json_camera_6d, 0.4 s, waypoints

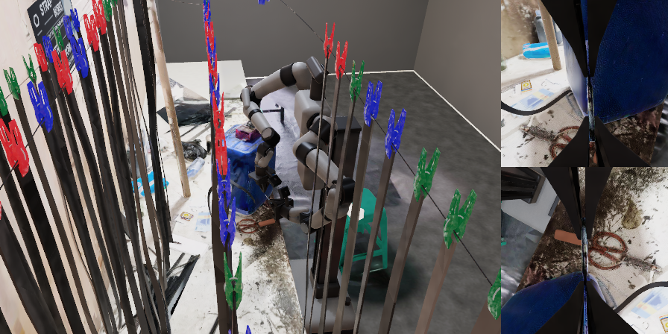R 57 100 1921, 9 84 53, -80 38 -46, 2. L 88 151 1912, -62 -33 71, 78 -34 53, 4. Camera 1405, 0 -83 -56
{"right": {"position": [0.057, 0.100, 1.921], "rotation": [0.587, 0.388, -0.711, -0.805, 0.376, -0.460], "gripper": 0.002}, "left": {"position": [0.088, 0.151, 1.912], "rotation": [-0.067, -0.882, -0.466, 0.778, -0.339, 0.529], "gripper": 0.004}}

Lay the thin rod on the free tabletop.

{"right": {"position": [0.057, 0.100, 1.921], "rotation": [0.587, 0.388, -0.711, -0.805, 0.375, -0.460], "gripper": 0.027}, "left": {"position": [0.089, 0.151, 1.912], "rotation": [-0.061, -0.883, -0.465, 0.781, -0.333, 0.529], "gripper": 0.000}}
